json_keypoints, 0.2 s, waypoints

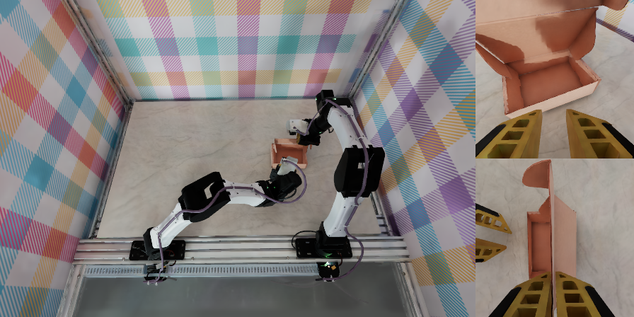R 386 -244 153, 11 38 -92, 99 -5 10, 1. L 305 -197 70, 82 -36 -44, -40 -92 0, 24. Camera -162 0 963, 50 0 -86, -1 -100 -1
{"right": {"points": [372.9, -289.1, 263.1, 375.4, -243.6, 151.6, 396.1, -244.6, 153.5]}, "left": {"points": [206.7, -154.0, 122.3, 296.6, -217.5, 69.6, 314.2, -177.4, 69.5]}}

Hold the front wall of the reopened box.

{"right": {"points": [375.1, -290.2, 270.6, 381.8, -242.9, 160.1, 401.6, -243.9, 162.7]}, "left": {"points": [203.3, -156.3, 113.1, 297.0, -215.5, 61.8, 313.2, -173.9, 62.8]}}
